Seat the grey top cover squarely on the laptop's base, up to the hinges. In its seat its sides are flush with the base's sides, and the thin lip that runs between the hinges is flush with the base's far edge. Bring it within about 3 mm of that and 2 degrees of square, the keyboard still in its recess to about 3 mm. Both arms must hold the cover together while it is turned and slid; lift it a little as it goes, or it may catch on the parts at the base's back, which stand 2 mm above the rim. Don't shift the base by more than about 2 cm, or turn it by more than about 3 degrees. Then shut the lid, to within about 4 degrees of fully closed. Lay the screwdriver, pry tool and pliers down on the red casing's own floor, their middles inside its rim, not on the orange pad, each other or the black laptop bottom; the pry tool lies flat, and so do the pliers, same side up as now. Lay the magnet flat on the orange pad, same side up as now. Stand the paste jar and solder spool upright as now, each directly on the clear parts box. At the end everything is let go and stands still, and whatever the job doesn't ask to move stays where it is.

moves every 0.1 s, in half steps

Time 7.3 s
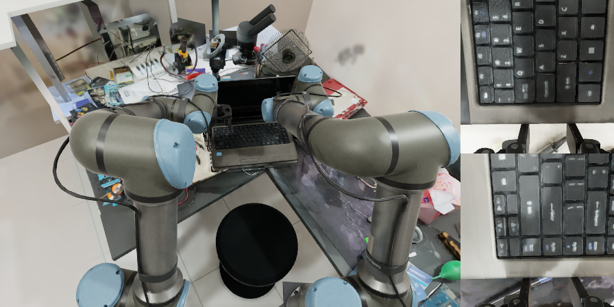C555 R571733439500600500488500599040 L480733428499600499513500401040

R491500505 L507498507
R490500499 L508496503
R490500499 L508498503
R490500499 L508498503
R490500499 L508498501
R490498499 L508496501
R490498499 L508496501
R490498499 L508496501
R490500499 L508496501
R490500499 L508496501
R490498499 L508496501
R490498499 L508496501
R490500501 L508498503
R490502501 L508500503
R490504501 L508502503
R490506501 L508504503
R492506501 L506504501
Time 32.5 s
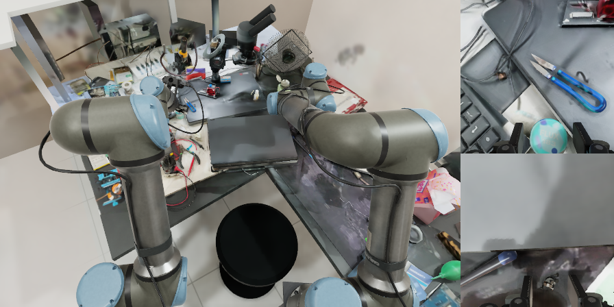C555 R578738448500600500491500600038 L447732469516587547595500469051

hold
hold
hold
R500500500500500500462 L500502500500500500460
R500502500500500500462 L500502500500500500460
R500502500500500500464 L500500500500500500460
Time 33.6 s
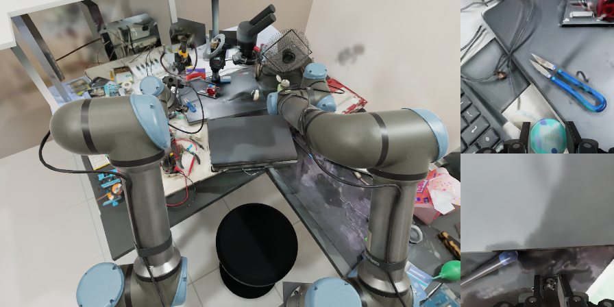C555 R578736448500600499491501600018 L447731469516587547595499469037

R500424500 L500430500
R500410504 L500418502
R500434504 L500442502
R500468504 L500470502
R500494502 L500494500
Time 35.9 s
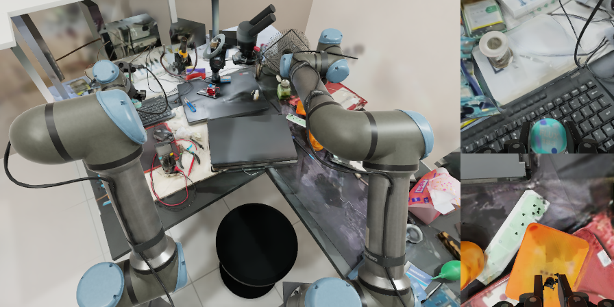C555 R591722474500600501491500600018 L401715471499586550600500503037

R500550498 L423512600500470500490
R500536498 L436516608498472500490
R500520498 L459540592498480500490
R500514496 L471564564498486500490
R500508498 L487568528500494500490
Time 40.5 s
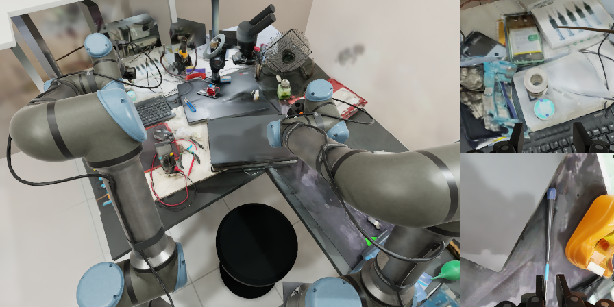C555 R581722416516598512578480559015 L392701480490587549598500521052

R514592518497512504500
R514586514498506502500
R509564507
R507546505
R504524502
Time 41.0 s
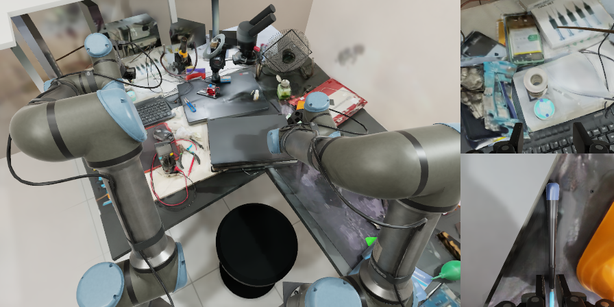C555 R583737419515598510581482556015 L392701480490587549598500521052

R504516502
R502506500
hold
hold
hold
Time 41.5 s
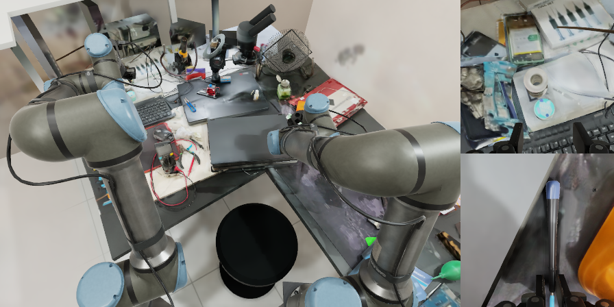C555 R584738419515598510581482556015 L392701480490587549598500521052

R500502500500500500485
R500502500500500500485
R500500500500500500486
R500500500500500500493
R500500500500500500493
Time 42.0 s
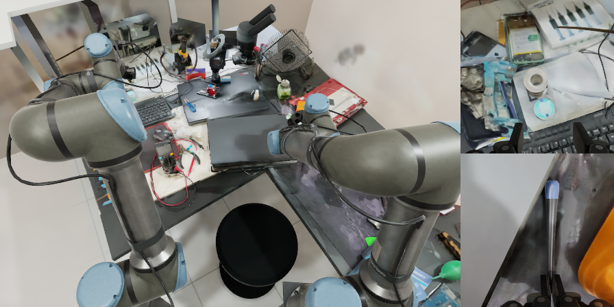C555 R584738419515598510581482556006 L392701480490587549598500521052

R500500500500500500493
R500480500
R500460500
R500426500
R500408502
R498402502
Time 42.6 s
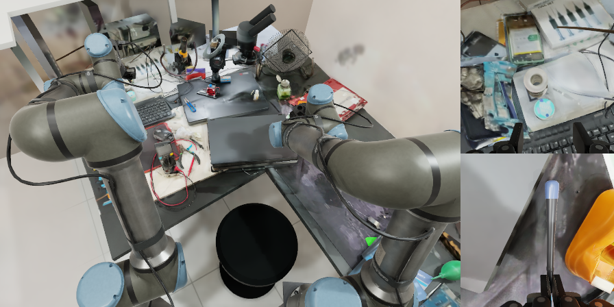C555 R584726419515598510581482556006 L392701480490587549598500521052

R498410502
R498444502
R500472502
R500496502
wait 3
R521494526502520500493
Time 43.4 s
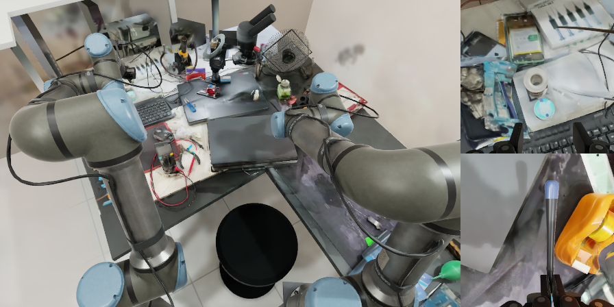C555 R584717419515598510581482555006 L392701480490587549598500521052

R542490551500538500493
R568490578500560500493
R575492586498564500493
R581494591500570498493
R581496591500570498493
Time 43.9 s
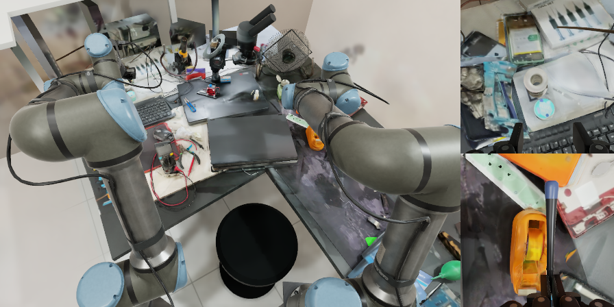C555 R599714437518598503597482514006 L392701480490587549598500521052

R581500591500570498493
R581502591500568500493
R579504591498568500493
R579504589500568500493
R577510589500570500493
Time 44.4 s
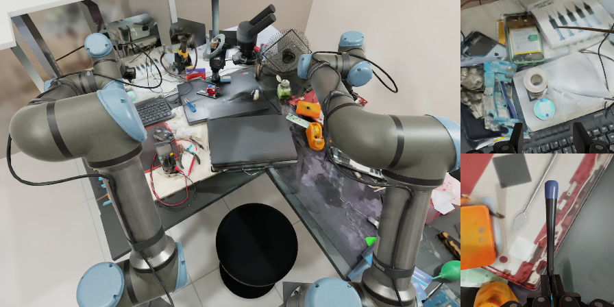C555 R617714457517598493590482462006 L392701480490587549598500521052

R577514589500570500493
R575528588498568502493
R574538584498566500493
R551568556500546500493
R528588531500526500493
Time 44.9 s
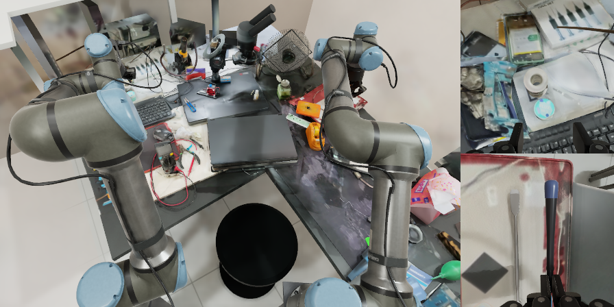C555 R632721475512598486563482425006 L392701480490587549598500521052

R507582505500506500493
R502560502
R500530498
R500514500
R500506500
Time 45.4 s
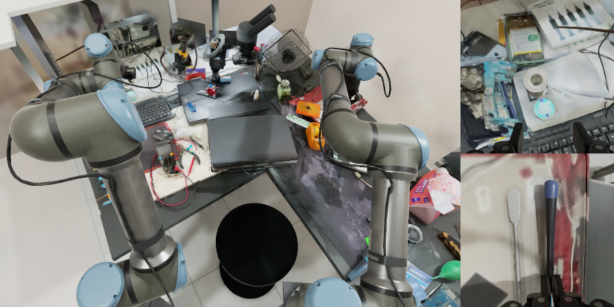C555 R632731475512598486562482424006 L392701480490587549598500521052

R498504500
hold
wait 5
R500500500500500500514
R500500500500500500513
R500500500500500500513
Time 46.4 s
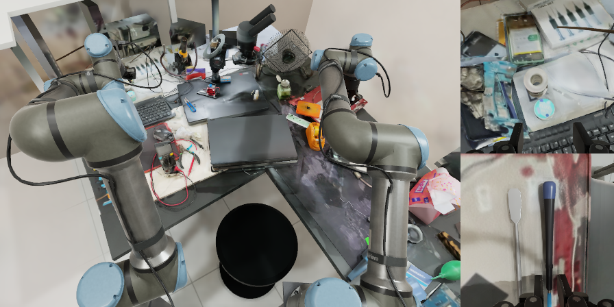C555 R632731475512598486562482424019 L392701480490587549598500521052

hold
R500466498
R498432498
R473400489500488502500
R447394482502478504500
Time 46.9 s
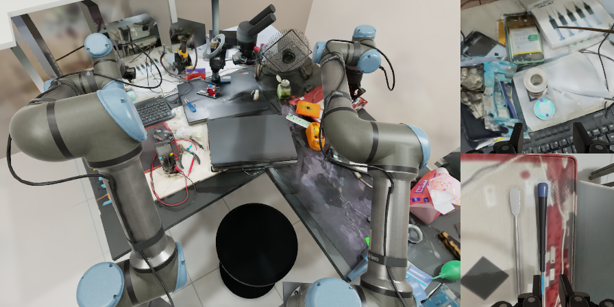C555 R630720474512598486565482426020 L392701480490587549598500521052

R413414466503464506500
R397436460503460506500
R381466452503456506500
R379480452502458504500
R379492450502458504500
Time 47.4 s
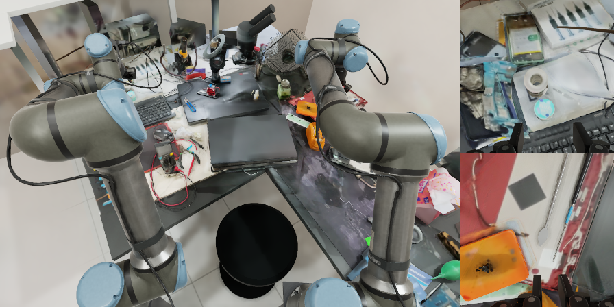C555 R606711465512599491585485449020 L392701480490587549598500521052

R379492452502458504500
R379492452503456506500
R377492452503458506500
R377492452503458506500
R377494450503458506500
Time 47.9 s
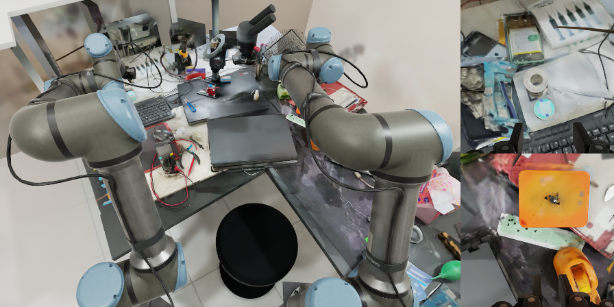C555 R579710454510599496597489480020 L392701480490587549598500521052

R379494450503458506500
R379494450503458506500
R377494452503458506500
R377494452503458506500
R377494450503458506500
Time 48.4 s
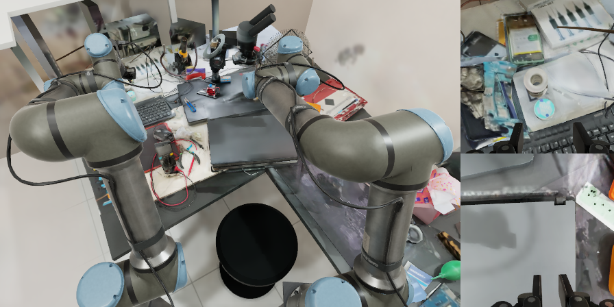C555 R551710443507600500599493513020 L392701480490587549598500521052

R379494450503458506500
R377494450503458506500
R377494450503458506500
R377494450503458506500
R379494450503456506500
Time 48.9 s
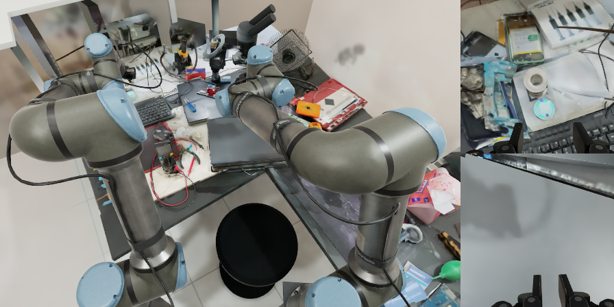C555 R524709432502600503590497544020 L392701480490587549598500521052

R379496450503458506500
R379496450503458506500
R377496450503458506500
R377494450503458506500
R377498450502458504500
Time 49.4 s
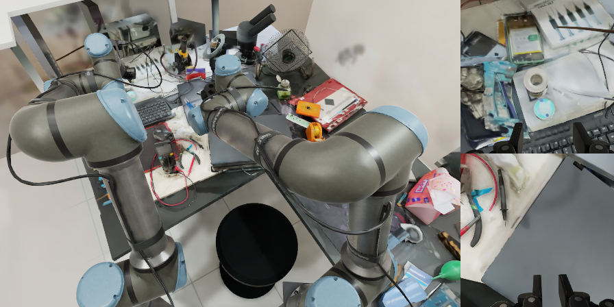C555 R496709421497600505571499571020 L392701480490587549598500521052

R379500450500458504500
R379510450501456506500
R379516450501456506500
R390524455503460506500
R402526459502466504500
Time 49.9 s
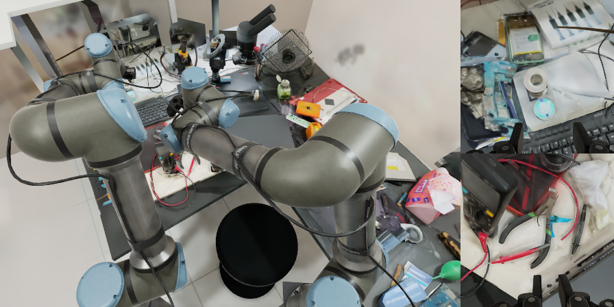C555 R470712410492600504544500590020 L392701480490587549598500521052

R443518477500480504500
R476508489500492502500
hold
hold
hold
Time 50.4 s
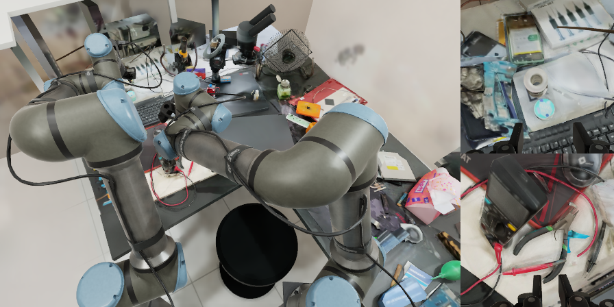C555 R465713408490599504538500592020 L392701480490587549598500521052

hold
R501512526503500506500
R504528552503500510500
R502562552506500513500
R498580534506500515500
R491594513503500510500
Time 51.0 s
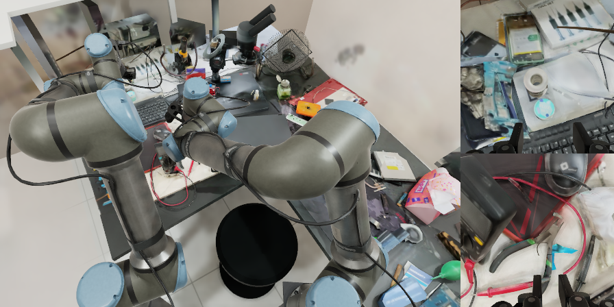C555 R465724416482598508539500592020 L392701480490587549598500521052

R489594509
R488574503
R490554503
R494528501
R496520500
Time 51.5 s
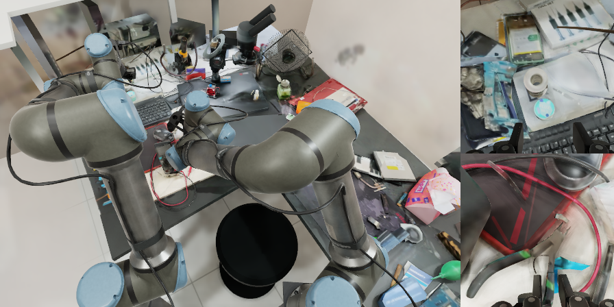C555 R463736417481598508539500592020 L392701480490587549598500521052

R498508498
R498506500
hold
hold
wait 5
R500500500500500500480
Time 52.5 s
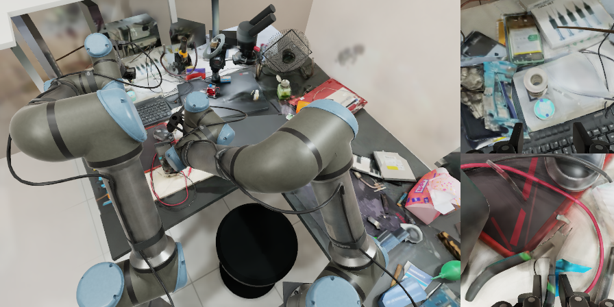C555 R463737417481598508539500592019 L392701480490587549598500521052

R500500500500500500480
R500500500500500500482
R500500500500500500489
R500500500500500500489
R500500500500500500489
R499494506
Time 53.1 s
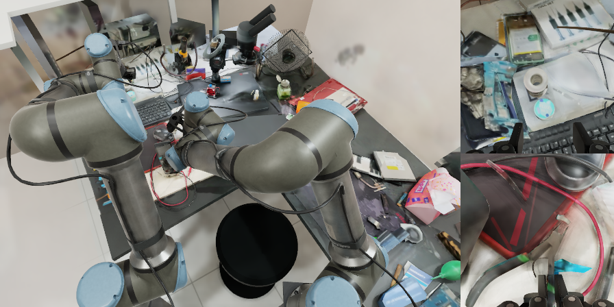C555 R463737417481598507539500592011 L392701480490587549598500521052

R499488512
R498478520
R499474524
R502448520
R509428511
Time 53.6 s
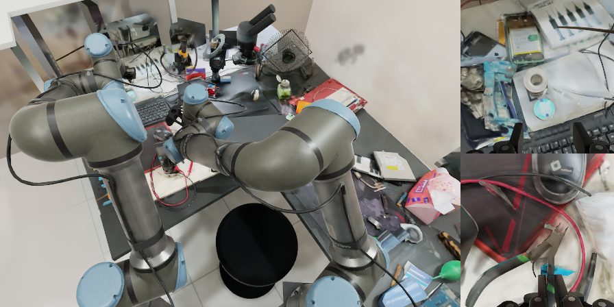C555 R463731421482598507539500592011 L392701480490587549598500521052

R523414509
R534416514
R526448513
R513474507
hold
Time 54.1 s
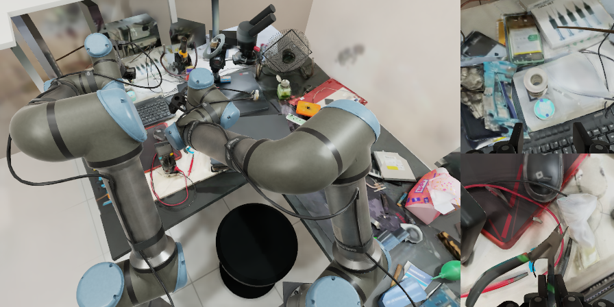C555 R467719423481598507539500592011 L392701480490587549598500521052

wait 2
R532490514500508502490
R564482531500514502490
R598474549502522500490
R609474551502524500490
R617476554500528500490
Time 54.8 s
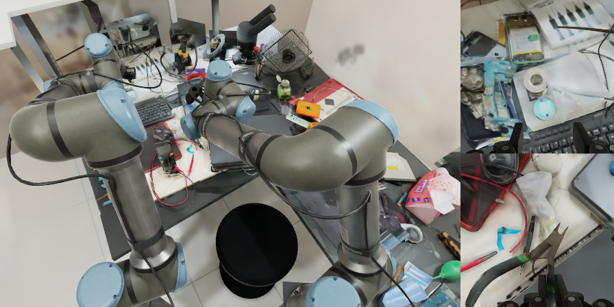C555 R484715431482598511550500586011 L392701480490587549598500521052

R620480556500528500490
R618486556500528500490
R618488558500526500490
R620492558500526500490
R620496558500526500490
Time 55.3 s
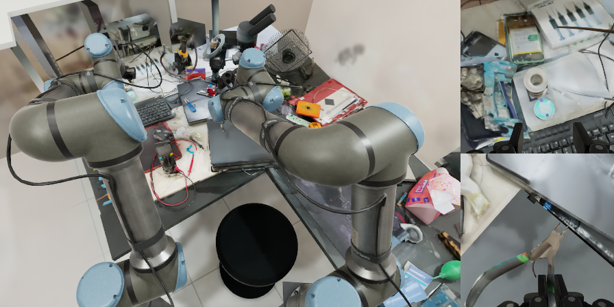C555 R508712442484598513566500575011 L392701480490587549598500521052

R620502556500528500490
R620502556500528500490
R620500556500528500490
R620502556500526500490
R620502558500526500490
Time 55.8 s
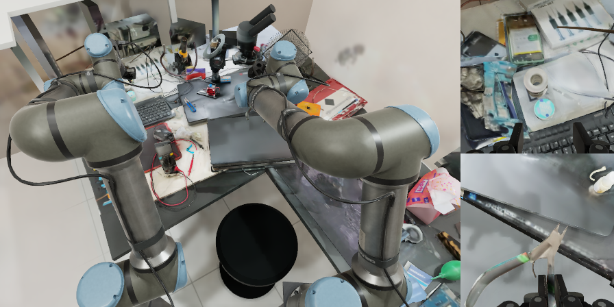C555 R537712456488598517581500558011 L392701480490587549598500521052

R620502558500526498490
R620502556500528498490
R620502556500528500490
R620502556500528500490
R620502556500526500490
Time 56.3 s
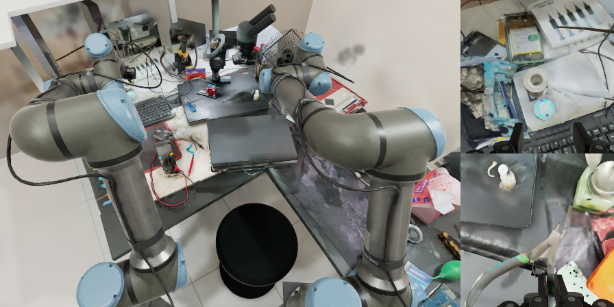C555 R564712469492598519592500540011 L392701480490587549598500521052

R620502556500526500490
R622502556500526500490
R622502556500528500490
R620502556498526500490
R620504556498526500490
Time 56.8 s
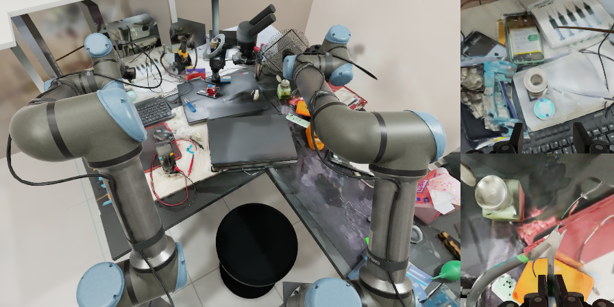C555 R591712482496598520598500520011 L392701480490587549598500521052

R620504556500526500490
R619510554500528500490
R619516554500528500490
R613534553498526500490
R609550549500526498490
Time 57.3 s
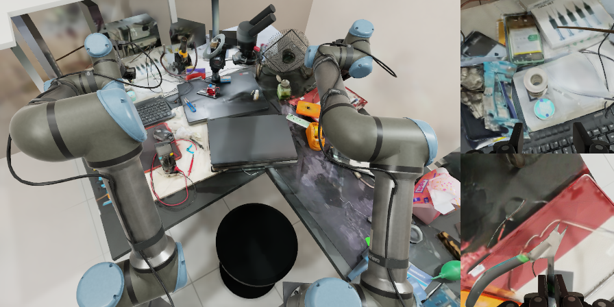C555 R617715494500598521600500499011 L392701480490587549598500521052

R572574532500518498490
R540590515500510500490
R508578503
R504560502
R500528500
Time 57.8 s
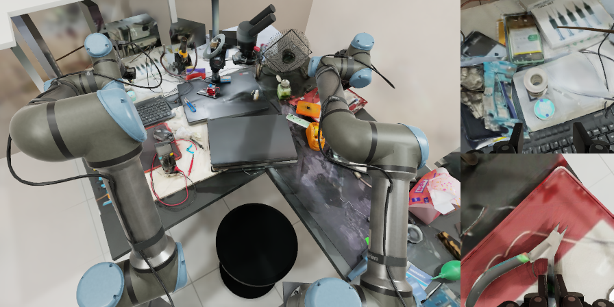C555 R624730498501598521600500493011 L392701480490587549598500521052

R500516500
hold
hold
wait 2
R500500500500500500514
R500500500500500500513
